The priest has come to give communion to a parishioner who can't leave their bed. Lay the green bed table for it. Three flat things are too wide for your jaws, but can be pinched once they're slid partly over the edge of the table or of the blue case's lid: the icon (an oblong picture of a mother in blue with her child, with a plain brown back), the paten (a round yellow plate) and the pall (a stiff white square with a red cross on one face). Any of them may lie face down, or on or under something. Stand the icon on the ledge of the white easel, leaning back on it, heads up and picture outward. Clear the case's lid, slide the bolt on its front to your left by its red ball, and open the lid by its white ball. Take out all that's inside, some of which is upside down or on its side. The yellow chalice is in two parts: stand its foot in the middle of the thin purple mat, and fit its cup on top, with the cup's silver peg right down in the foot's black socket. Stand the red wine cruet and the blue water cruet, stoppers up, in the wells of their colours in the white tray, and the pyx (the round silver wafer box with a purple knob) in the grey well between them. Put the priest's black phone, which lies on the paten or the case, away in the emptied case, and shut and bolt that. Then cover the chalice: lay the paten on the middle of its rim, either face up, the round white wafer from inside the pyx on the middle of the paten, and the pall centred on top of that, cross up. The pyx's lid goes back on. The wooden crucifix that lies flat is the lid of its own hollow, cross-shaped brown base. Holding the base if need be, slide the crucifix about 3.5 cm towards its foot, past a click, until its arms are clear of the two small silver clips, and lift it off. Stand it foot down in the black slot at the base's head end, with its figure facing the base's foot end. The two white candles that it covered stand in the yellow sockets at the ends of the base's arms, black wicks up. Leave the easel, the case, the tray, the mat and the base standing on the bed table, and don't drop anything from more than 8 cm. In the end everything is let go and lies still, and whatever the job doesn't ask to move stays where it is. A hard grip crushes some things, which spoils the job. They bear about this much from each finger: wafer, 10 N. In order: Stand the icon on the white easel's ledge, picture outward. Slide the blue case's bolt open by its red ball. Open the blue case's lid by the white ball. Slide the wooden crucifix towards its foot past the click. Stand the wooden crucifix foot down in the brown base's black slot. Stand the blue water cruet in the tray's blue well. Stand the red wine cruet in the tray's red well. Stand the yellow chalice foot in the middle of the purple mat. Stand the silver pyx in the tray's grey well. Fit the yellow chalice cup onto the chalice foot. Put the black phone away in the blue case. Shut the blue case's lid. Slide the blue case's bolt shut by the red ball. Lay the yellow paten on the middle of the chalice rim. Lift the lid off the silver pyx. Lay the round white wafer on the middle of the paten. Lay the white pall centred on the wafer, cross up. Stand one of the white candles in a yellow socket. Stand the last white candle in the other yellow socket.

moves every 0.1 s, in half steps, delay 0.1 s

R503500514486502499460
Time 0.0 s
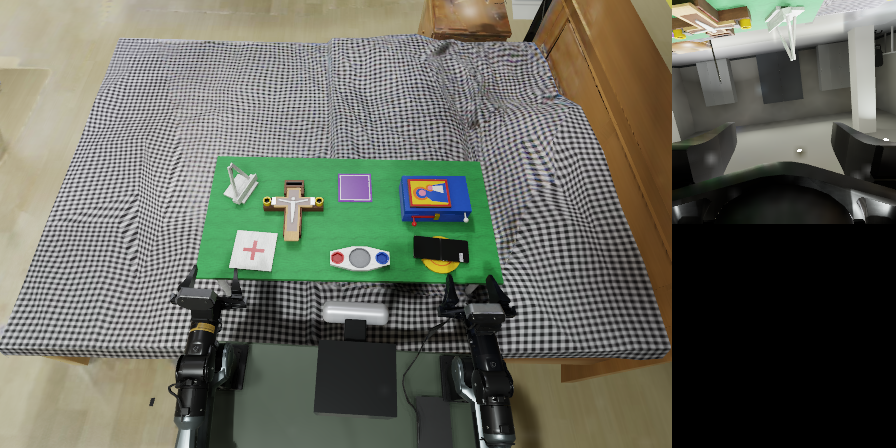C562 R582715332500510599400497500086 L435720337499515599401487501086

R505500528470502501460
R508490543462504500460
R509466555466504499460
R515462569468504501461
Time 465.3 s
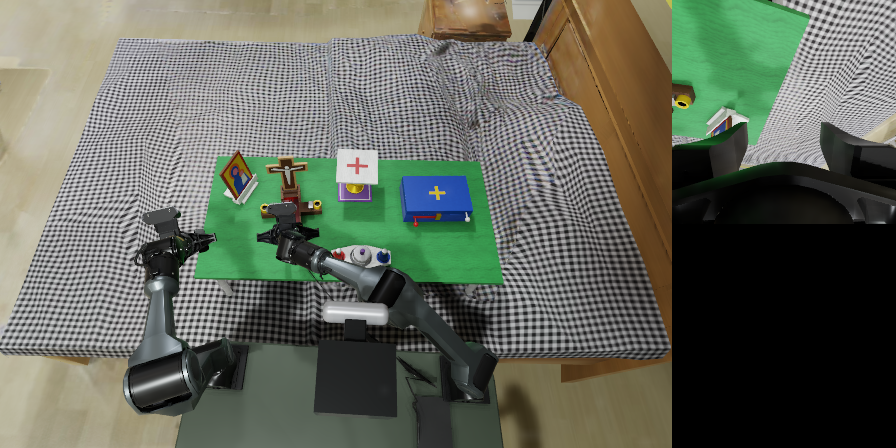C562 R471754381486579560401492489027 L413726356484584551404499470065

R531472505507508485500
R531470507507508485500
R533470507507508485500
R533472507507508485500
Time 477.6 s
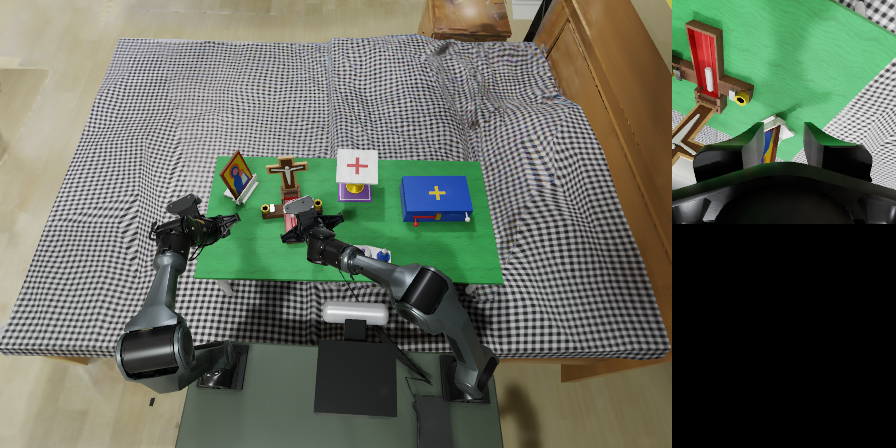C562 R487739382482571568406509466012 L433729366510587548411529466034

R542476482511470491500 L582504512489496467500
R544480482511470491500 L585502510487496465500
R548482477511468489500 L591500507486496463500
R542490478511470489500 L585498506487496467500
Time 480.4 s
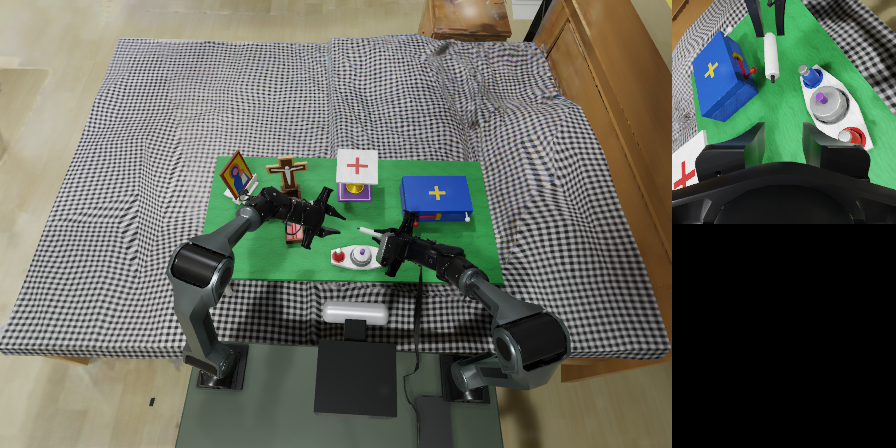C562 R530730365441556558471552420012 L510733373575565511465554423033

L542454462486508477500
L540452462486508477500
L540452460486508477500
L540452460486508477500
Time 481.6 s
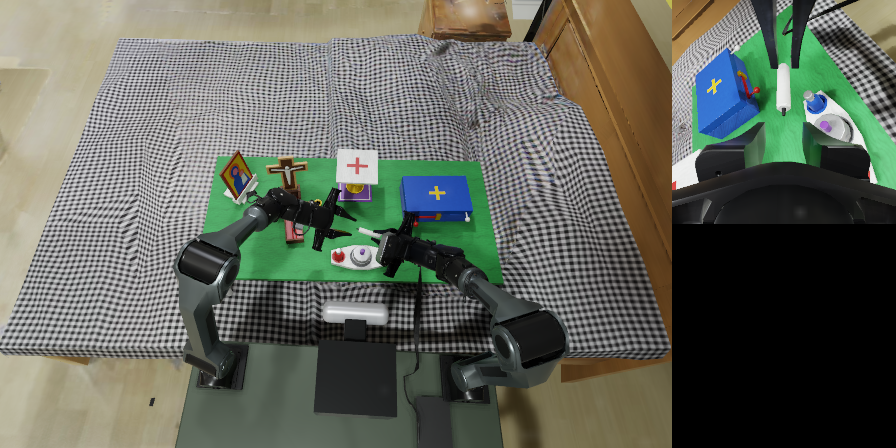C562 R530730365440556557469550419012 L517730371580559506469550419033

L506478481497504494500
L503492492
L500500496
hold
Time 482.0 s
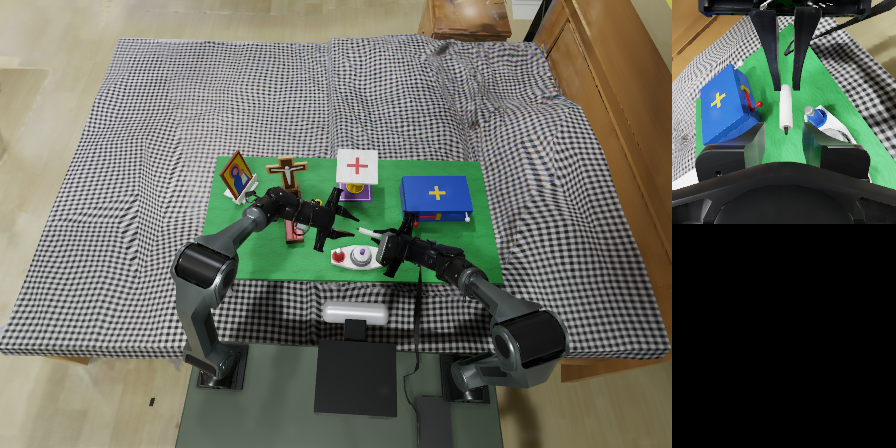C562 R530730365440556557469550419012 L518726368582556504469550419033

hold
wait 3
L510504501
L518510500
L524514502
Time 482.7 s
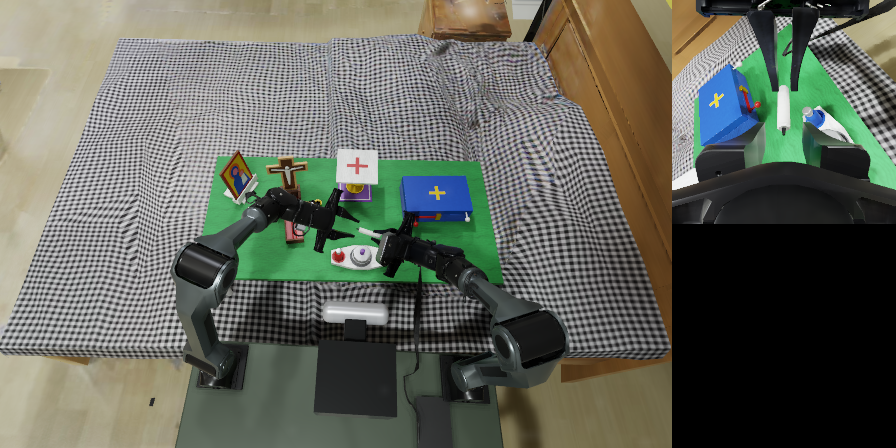C562 R530730365440556557469550419012 L519727367583556503469550419033

L523516506500498502500
L519518510
L517516512502496504500
L517516512502496504500
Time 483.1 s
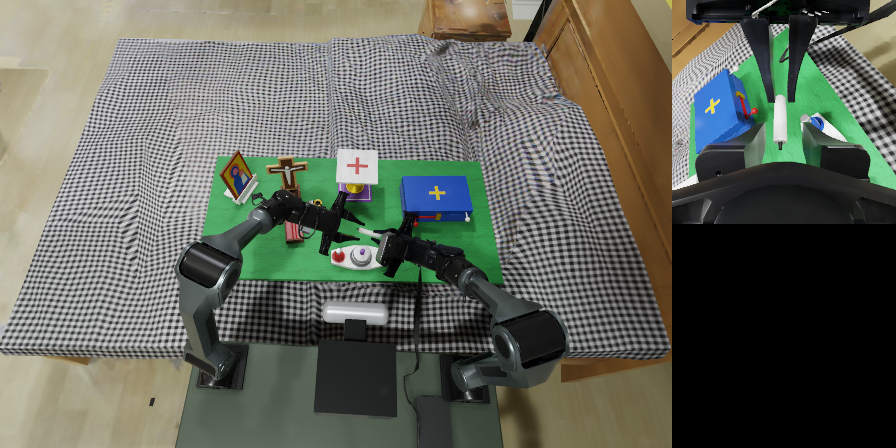C562 R530730365440556557469550419012 L522728366582556502468550419033

L517516512502496504500
L515514513502496502500
L509510513
L505508514
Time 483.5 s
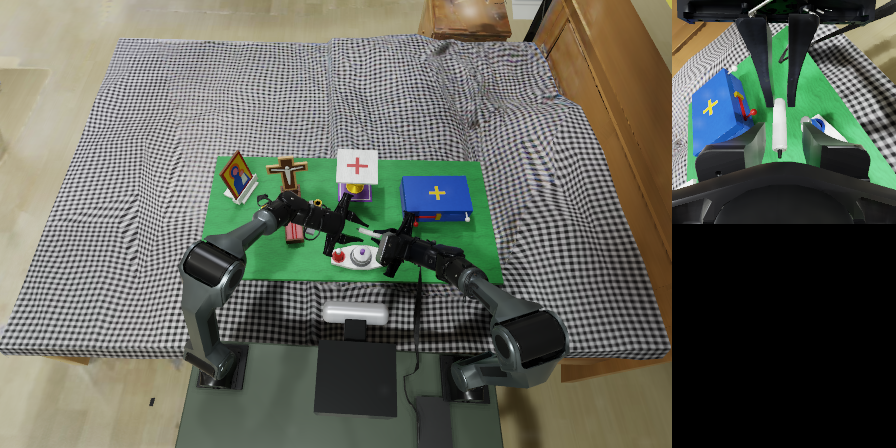C562 R530730365440556557469550419012 L525729366582557503468550419033

L503506514
L503506514
L501506512
L501506512
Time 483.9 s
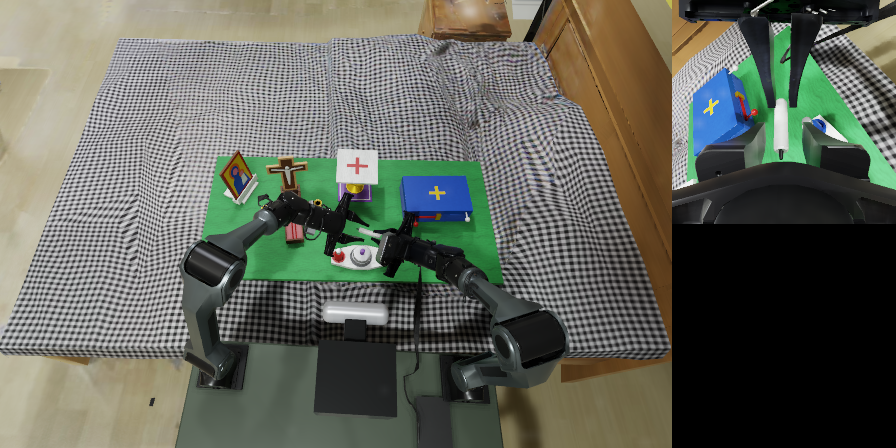C562 R530730365440556557469550419012 L525730366582557503469550419033

L501506510
L501504506
hold
hold
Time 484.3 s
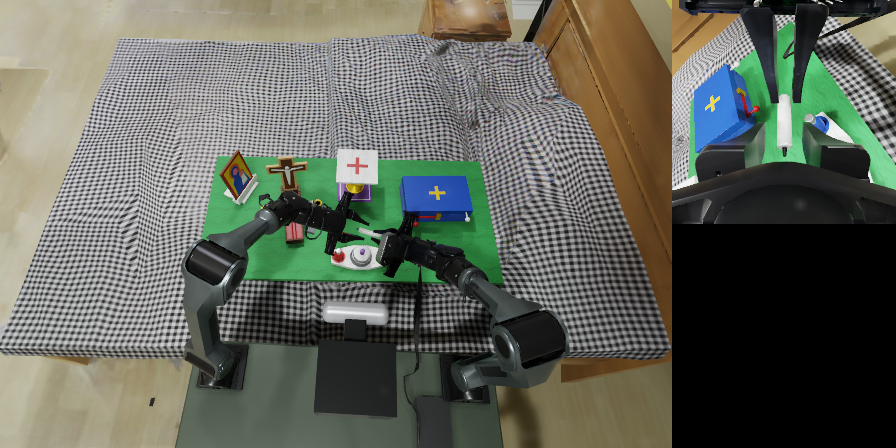C562 R530730365440556557469550419012 L525730368582557505470550419033

hold
L500500500500500502494
L500500500500500502494
L500500500500500500488
L500502498500500500488
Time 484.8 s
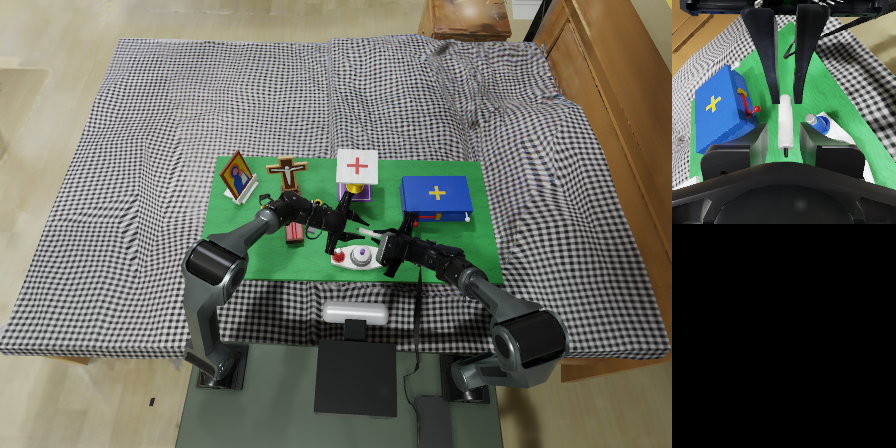C562 R530730365440556557469550419012 L525730368582558505469550419026

L498502500500500500488
L498502500500500500489
L498500500500500500491
L498500500500498500493
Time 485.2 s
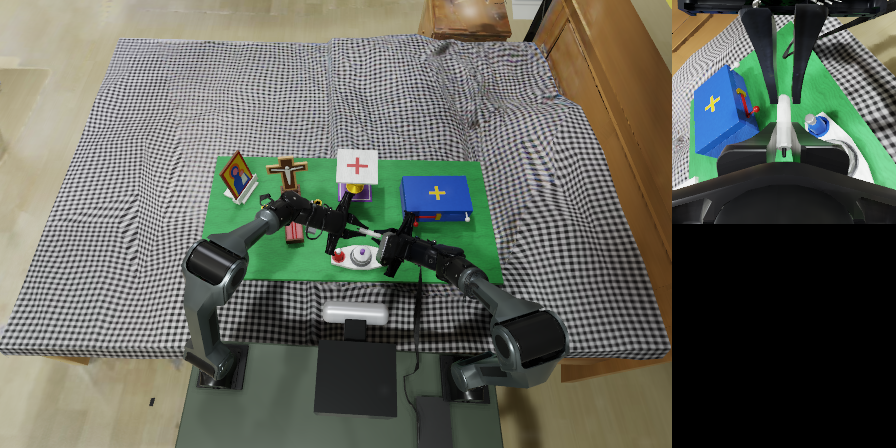C562 R530730365441556558469550419012 L525730368582558505469550419012

L498500500500498500495
L498500500500500500495
L498500500500500500504
hold
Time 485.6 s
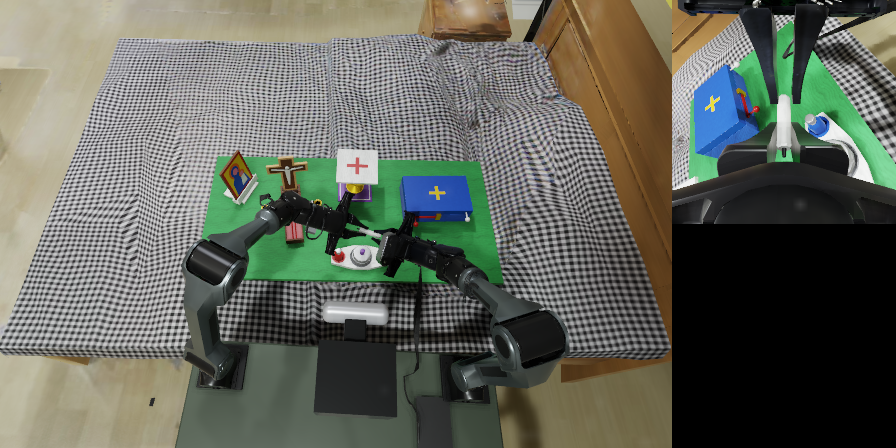C562 R530730365441556558469550419012 L525730368582558505469550419012

hold
hold
R498500500500500500518
R498500500500500500518
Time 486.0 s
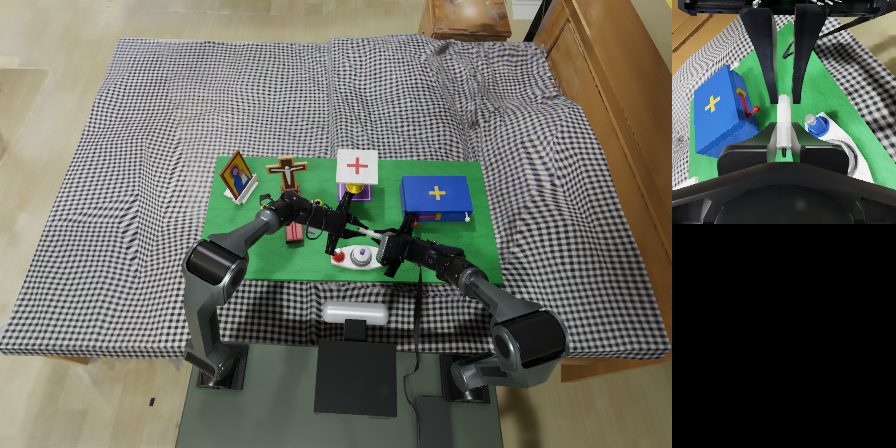C562 R530730365440556558469550419015 L525731368582558505469550419012

R498500500500500500511
hold
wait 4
R511492493
R522482482
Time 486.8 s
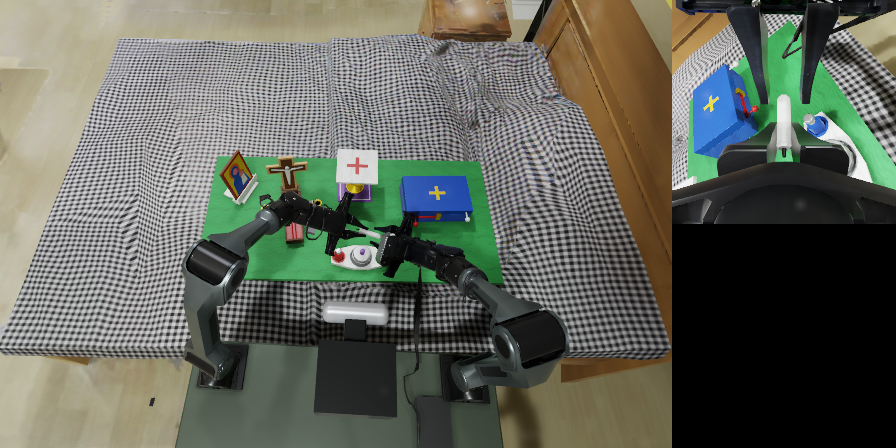C562 R530730365440556557469550419029 L525731367582558504469550419012

R534474475
R537470470
R526480477
R517492488
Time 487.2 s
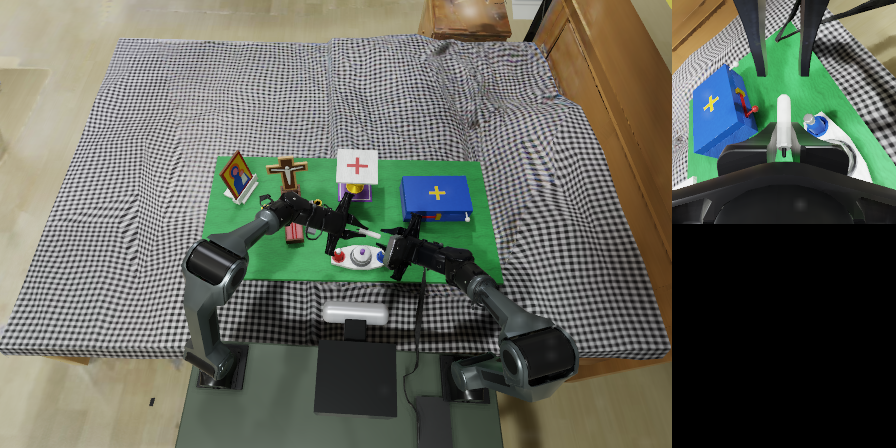C562 R533726361440555557470551419029 L525731367582558504469550419012

R510500497
R510502501
R510502503498506498500
R510502503498506498500
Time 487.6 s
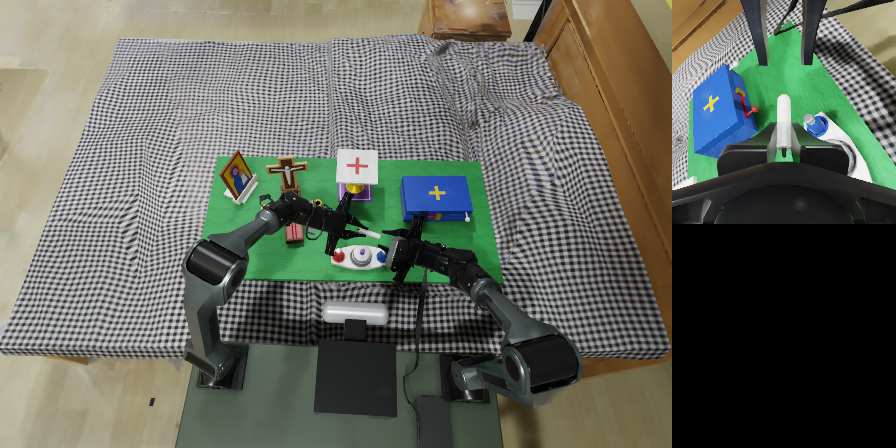C562 R534725360439555557470550419029 L525731367582558504469550419012

R508504503
R509504505
R506502503
R504502504
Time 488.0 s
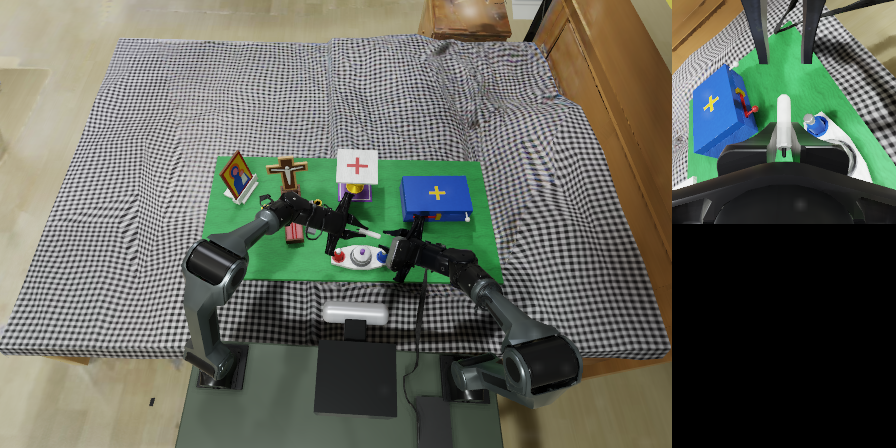C562 R535725360440556557469550419029 L525731367582558504469550419012

hold
hold
hold
hold
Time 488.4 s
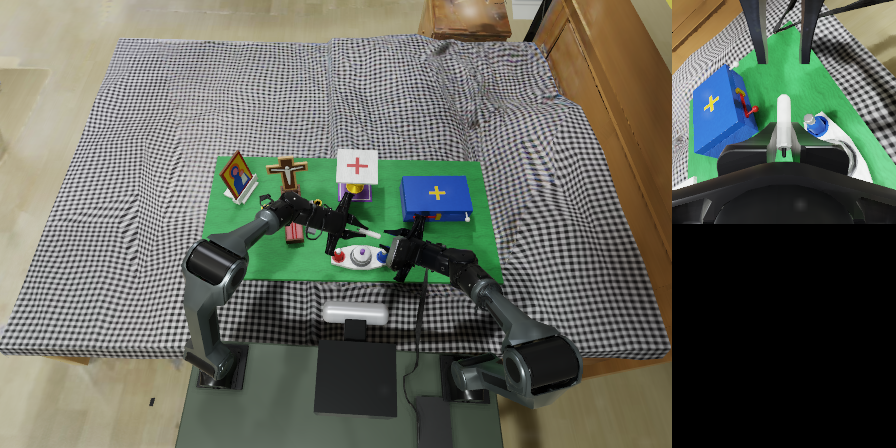C562 R535726360441556558469550419029 L525731367582558504469550419012

R526500495502512502500 L488504517509506509500
R552500493502526502500 L475508535520514518500
R573500491504540504500 L468512543527520526500
R584498494506546503500 L462522544525522530500
R586498494504548502500 L464528540525522530500
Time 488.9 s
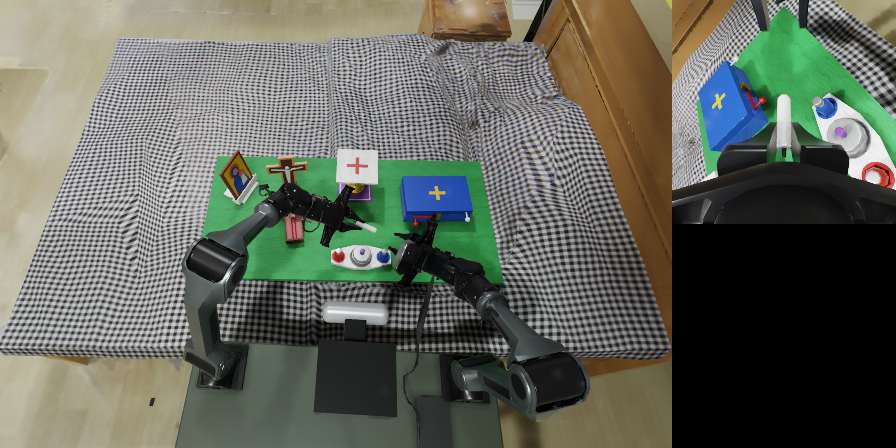C562 R543726358450555567456550425029 L522730373577564506458557429012

R586498494502548502500 L466528538525522530500
R584500492500548504500 L468526537527520531500
R581502490498546504500 L468524539529522531500
R577504488494544503500 L468522541531522531500
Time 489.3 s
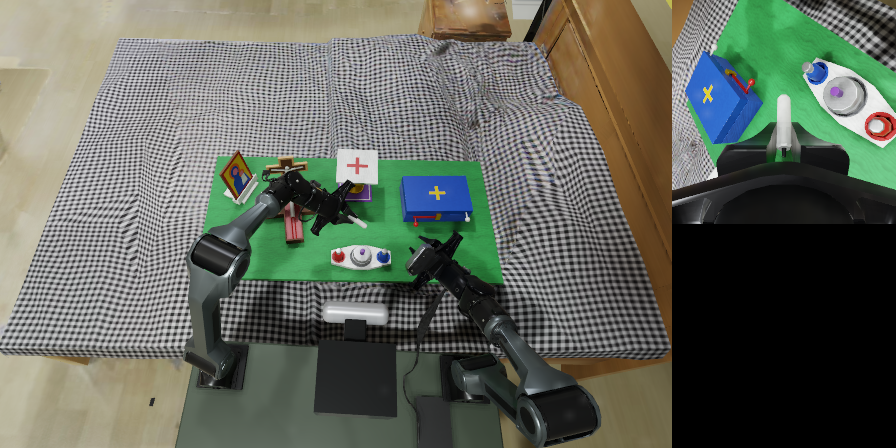C562 R558725357470553579436550442029 L517732378567574506441558445012

R573504489492542505500 L468522541533522531500
R569504489489540507500 L468520543533522531500
R565504492487540509500 L468518545535522531500
R563502492485538510500 L468518547535520531500
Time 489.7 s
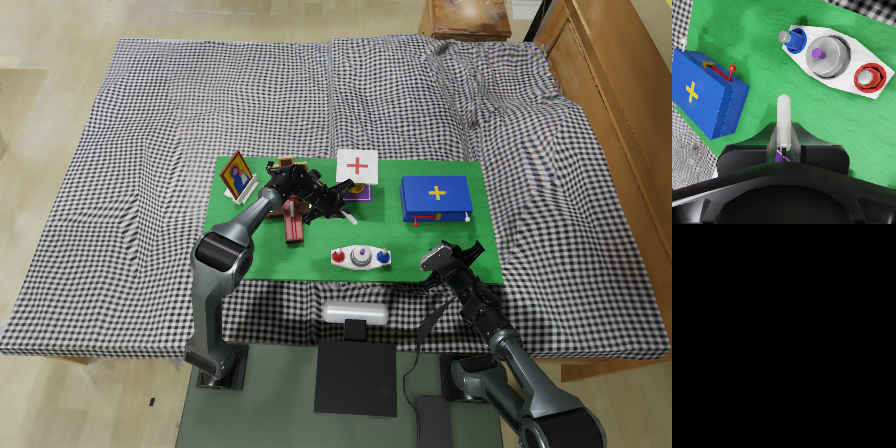C562 R571726355490556582420545460029 L513734383556582509425555463012

R562498494485536510500 L470516547537522531500
R556490498485534512500 L474516547537522531500
R555488503487532511500 L475514549539524530500
R553486505487532511500 L475512551541524530500
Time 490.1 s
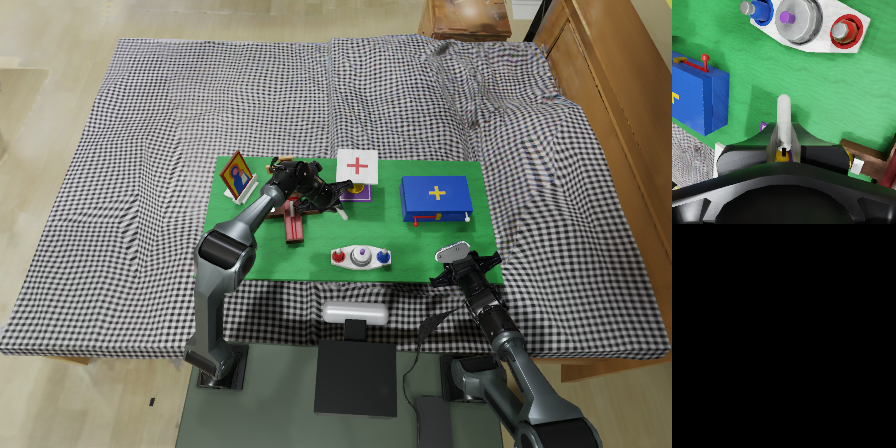C562 R582728351505566575408533477029 L508736388545588515414547482012

R553488507489532511500 L475510555543524530500
R553490507487532513500 L476506561545524528500
R555492509487532515500 L476504563545524528500
R557492508487530515500 L474504565547524528500
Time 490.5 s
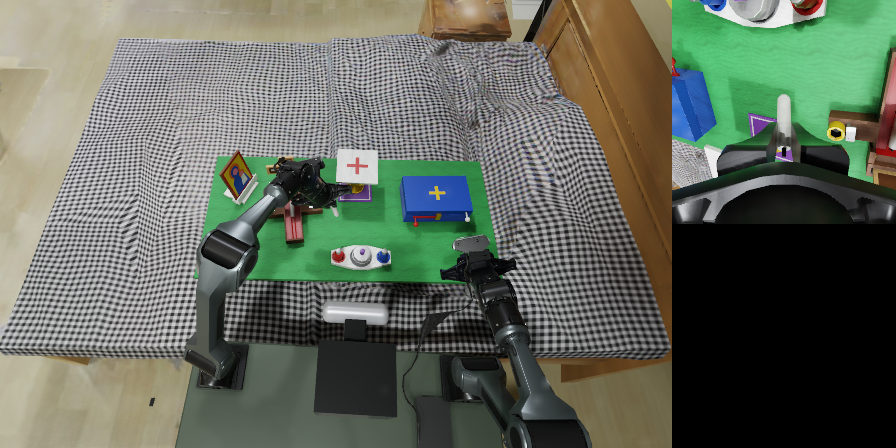C562 R591728349513574566402520497029 L503738393534591522406535501012

R559492508489530515500 L474502567549526529500
R559494508491528513500 L474502567547524528500
R555494509493526511500 L476502563543524526500
R549494509495520509500 L481502556538520522500
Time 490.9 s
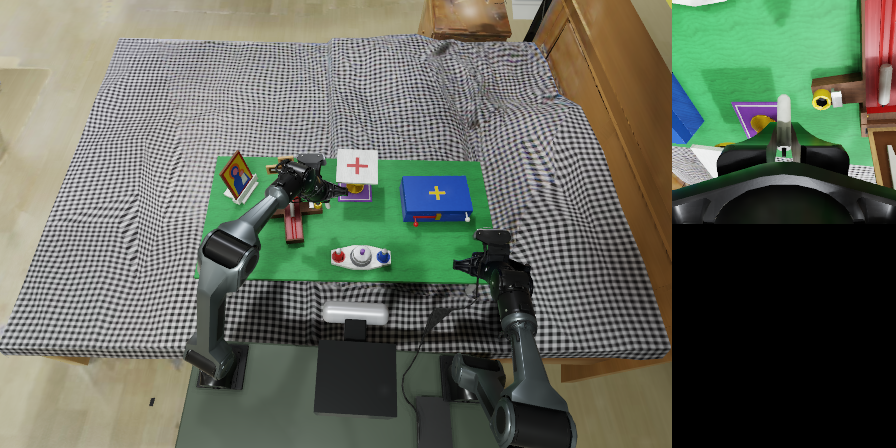C562 R598728347515581556401508515029 L499740399525591533404520518012

R543494510497516506500 L483498554534518519500
R537494512498512502500 L487496550532514515500
R533494513498508500500 L489494547529512511500
R533496511498506498500 L489492547527512511500
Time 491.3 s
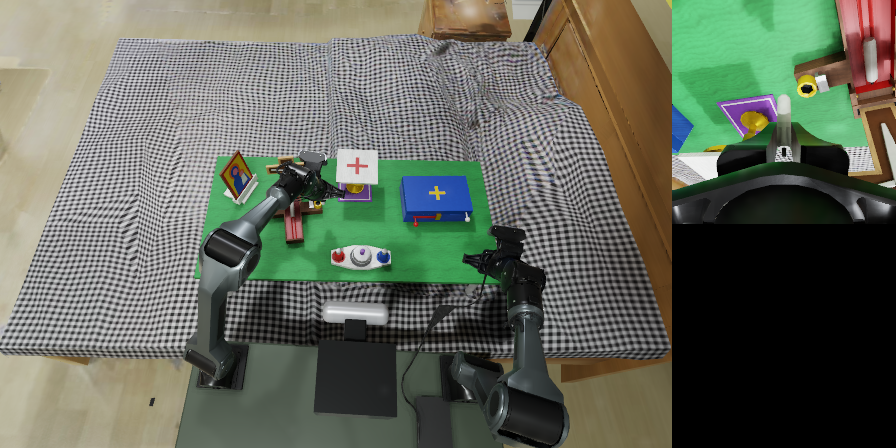C562 R603728346515584552404501527029 L496741403521590539404511527012

R533496511500506498500 L488492545527512511500
R533496511500506498500 L488490545527512511500
R531496511500506498500 L489486547529510509500
R525494512 L490486541525508506500
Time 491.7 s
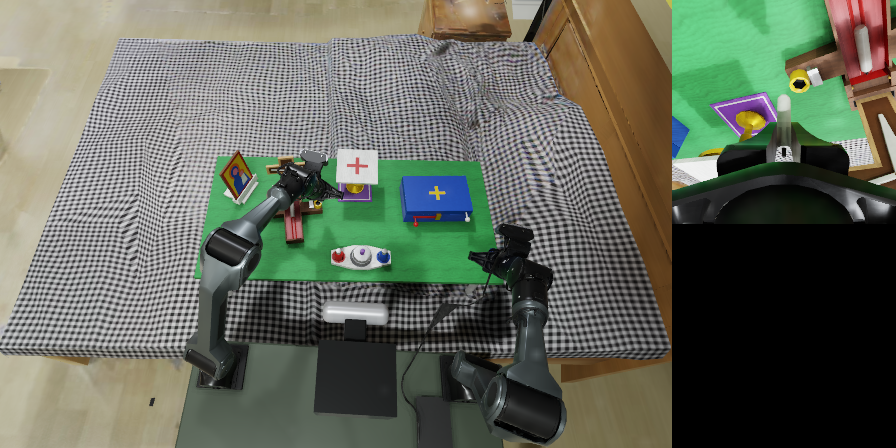C562 R606728346515586550405497532029 L495742405519589542405505532012

R519496512 L494486537522506504500
R515496513501498494500 L497486532520506502500
R515496513501498492500 L499486530520504502500
R515496513501498492500 L499486530518504502500
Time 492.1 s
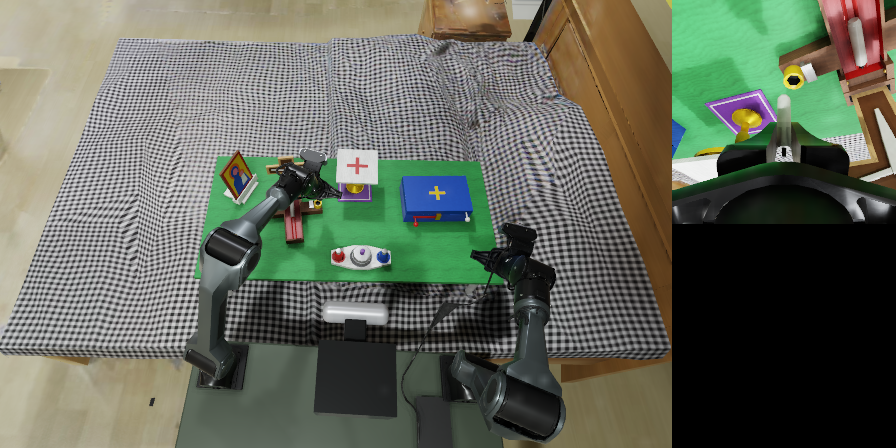C562 R607727346514586549406496534029 L494743406519588543406504533012

R517496512501498492500 L499486530518504502500
R515496511501498492500 L501486528516504502500
R511494509501498494500 L502488522514502501500
R509494507 L503492514508502499500
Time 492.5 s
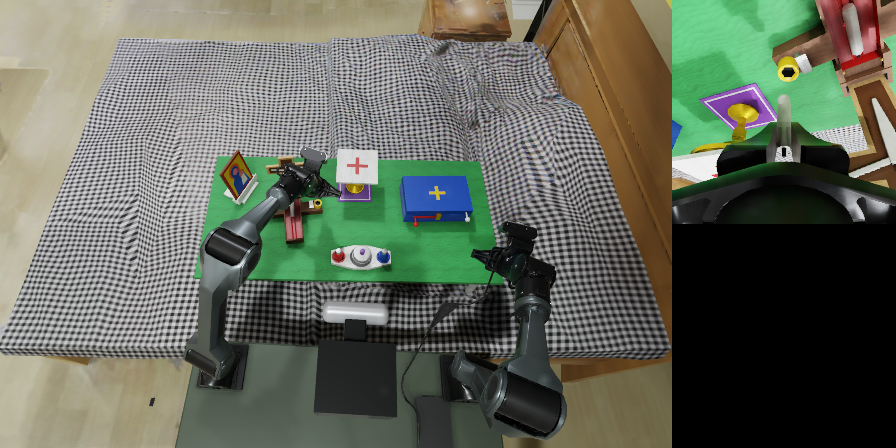C562 R608728347515586549406498533029 L494742408518586548406500535012

R505496506 L503494508
L502496502
hold
hold
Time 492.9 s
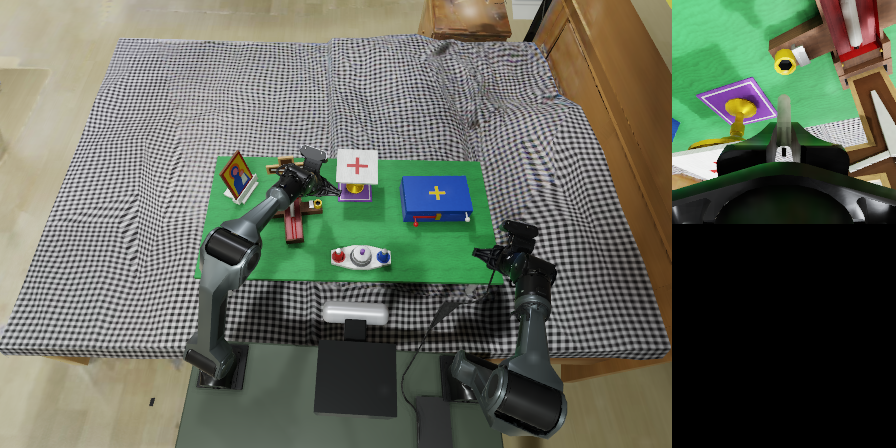C562 R608727348516586549406499533029 L494741409518585550407499536012

hold
L502508502
L502516502
L500526500
L498532498
L498534496
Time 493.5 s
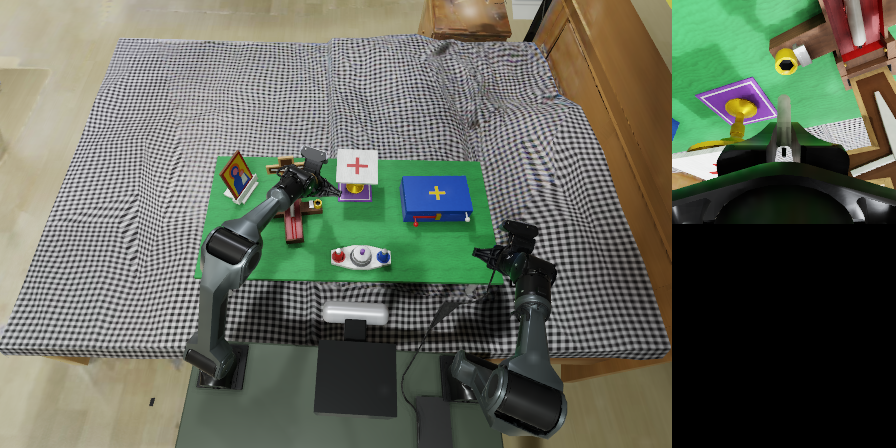C562 R608727348516586549406499533029 L494743410519584550407499536012

L500532498
L500524498
L498520498
L498520498
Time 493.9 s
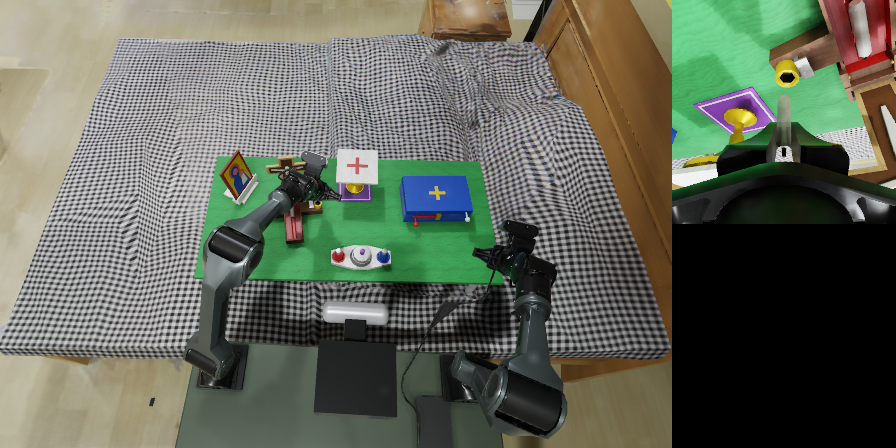C562 R609727348516586549406499533029 L494748410519585550407500536012

L498520498
L498516498
L498510498
L498506498
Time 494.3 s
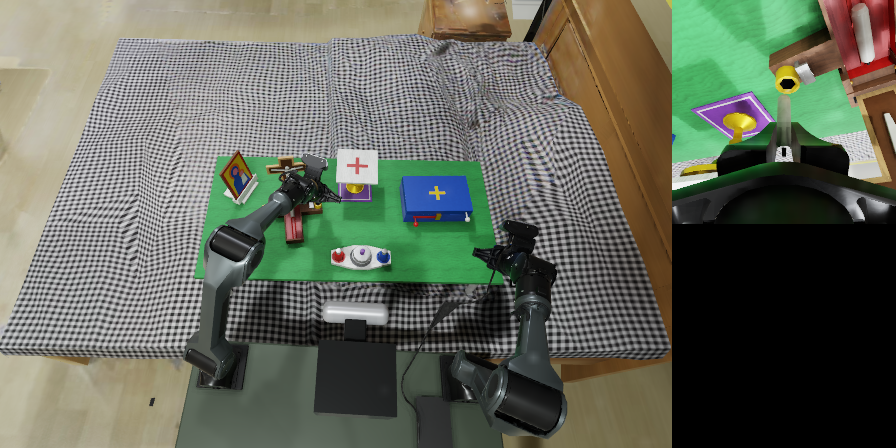C562 R609727348516586549406499533029 L494750410519584550407500536012

L498504498
L498510496
L498516496
L498518498
L498512498
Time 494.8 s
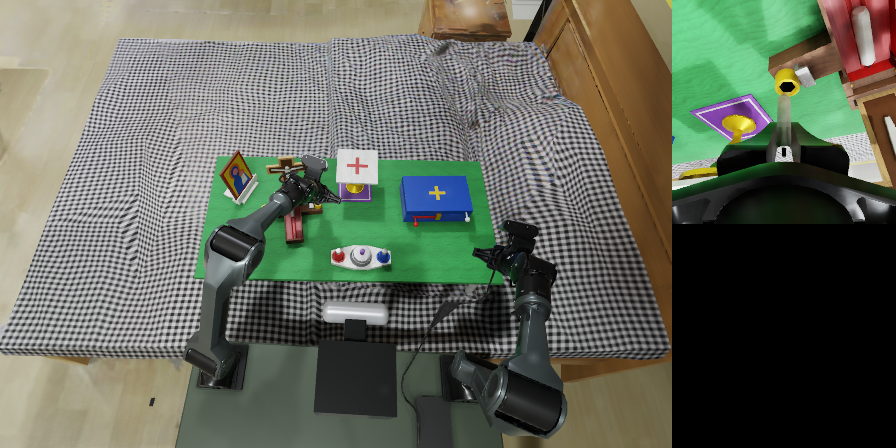C562 R609727348516586549406499533029 L494751410519584550407500536012

L498506498
L498504498
L500504498
L498504498
L498504498
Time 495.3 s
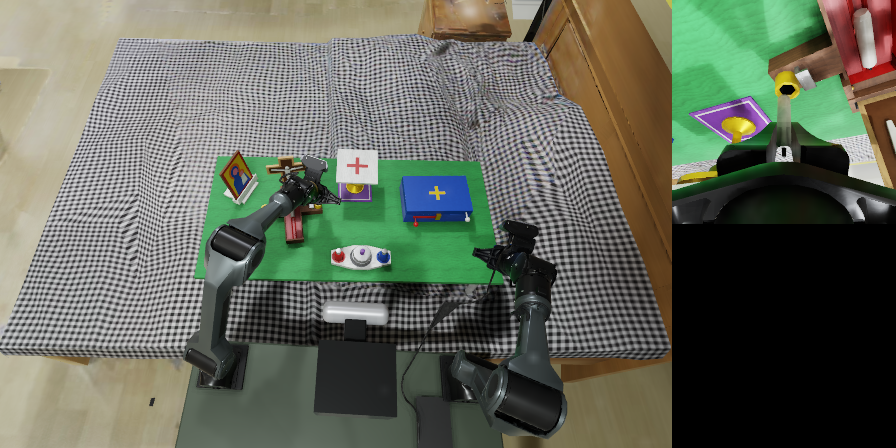C562 R609727348516586549406499533029 L494752410519584550407500536012

L498504498
L500504498
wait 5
L500490500
L500480500
L500480500
L500482500
L502482502
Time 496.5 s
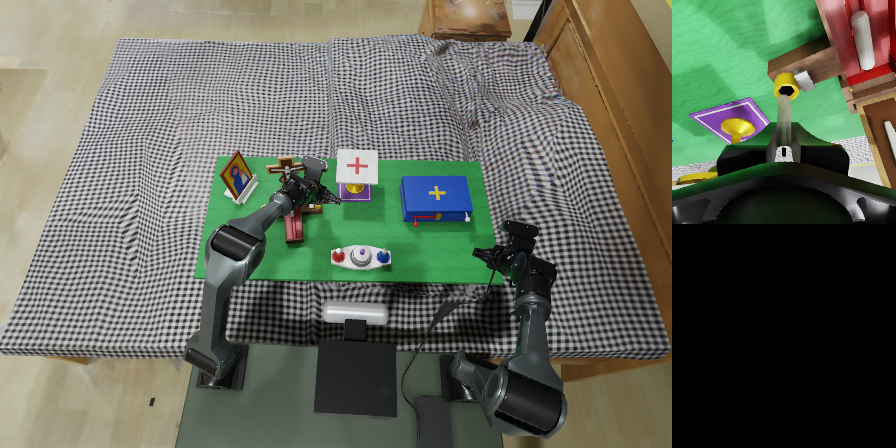C562 R609727348516586549406499533029 L494752409518585549407499536012

L502482504
L502482504
L502482504
L502484504
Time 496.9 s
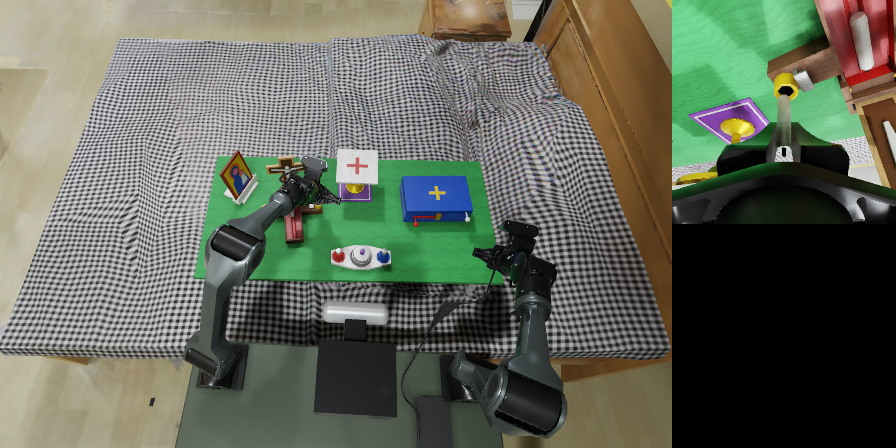C562 R609727348516586549406499533029 L494752409518585549407499536012

L502486504
L502490502
L502492500
L500494500
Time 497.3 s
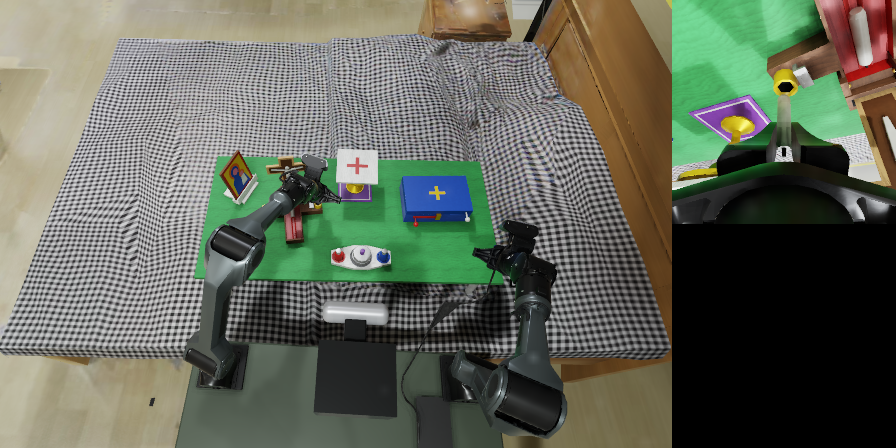C562 R609727348516586549406499533029 L494751410518585549407499536012

hold
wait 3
L498504498
L495508494
L497508494
